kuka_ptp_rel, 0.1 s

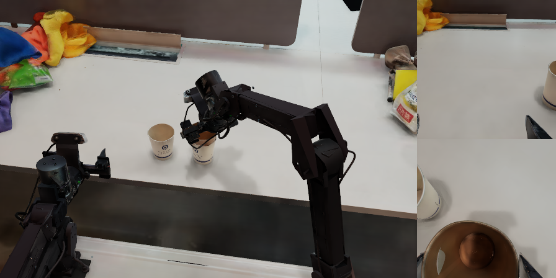R joints 43 110 89 -34 3 3, 373 35 110, 43 35 -83, 63 -77 0, 75. L joints 3 1 2 -11 0 2, 240 313 125, 98 4 -20, 4 -100 -1, 88. Camera -479 -106 935, 70 10 -70, 15 -99 0

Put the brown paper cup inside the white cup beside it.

R: GRIP(87.8)
L: PTP_REL {A1 -0.40, A2 0.82, A3 0.41, A4 0.45, A5 -0.19, A6 0.07}
